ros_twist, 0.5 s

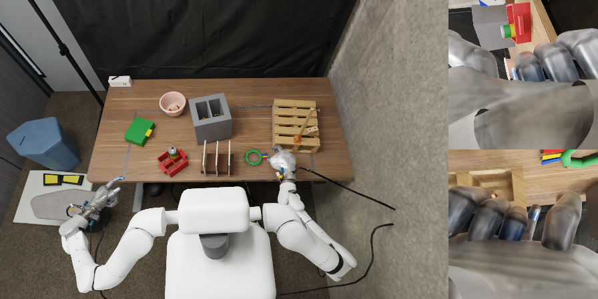R 433 -293 91, 57 43 -70, -71 69 -16, 33, tips -48 -148 219, -50 -200 220, -19 -163 137, 2 -167 131, 22 -172 125. L 272 461 130, 23 -97 7, 75 13 -65, 91, tips -54 115 214, -58 225 215, -11 152 136, 10 155 132, 31 158 127. Camera -188 -30 1350, 46 -1 -89, -4 -100 -1

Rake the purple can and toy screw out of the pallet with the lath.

right_twist: {linear: {x: 0.014, y: -0.104, z: 0.039}, angular: {x: 0.21, y: -0.21, z: -0.38}}
right_gripper: {position: 0.035}
right_thumb: {thumb_x: -0.001, thumb_y: 0.002, thumb_z: 0.000}
right_index: {index_x: -0.001, index_y: -0.002, index_z: 0.000}
right_middle: {middle_x: 0.000, middle_y: 0.000, middle_z: 0.000}
right_ring: {ring_x: 0.000, ring_y: 0.000, ring_z: 0.000}
right_little: {little_x: 0.000, little_y: 0.000, little_z: 0.000}
left_twist: {linear: {x: 0.000, y: 0.000, z: 0.000}, angular: {x: 0.00, y: 0.00, z: 0.00}}
left_gripper: {position: 0.092}
left_thumb: {thumb_x: 0.000, thumb_y: 0.000, thumb_z: 0.000}
left_index: {index_x: 0.000, index_y: 0.000, index_z: 0.000}
left_middle: {middle_x: 0.000, middle_y: 0.000, middle_z: 0.000}
left_ring: {ring_x: 0.000, ring_y: 0.000, ring_z: 0.000}
left_little: {little_x: 0.000, little_y: 0.000, little_z: 0.000}
